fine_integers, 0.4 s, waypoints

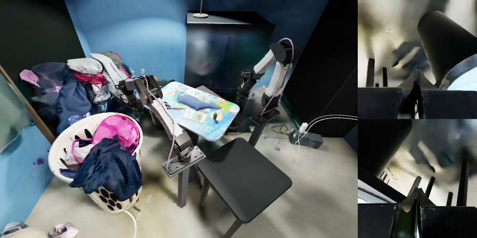R 229 -304 -24, 25 20 -95, -75 -57 -33, 0. L 501 326 -25, 19 -20 -96, 46 -84 27, 0. Camera -373 582 722, 62 -40 -68, -53 -84 1
22864,-30394,-2375,-25393,12562,-2002,0,50089,32552,-2545,27951,7311,1985,0

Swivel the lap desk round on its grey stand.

22836,-30248,-2351,-25289,12616,-1937,0,49879,32271,-2576,27906,7272,1809,0
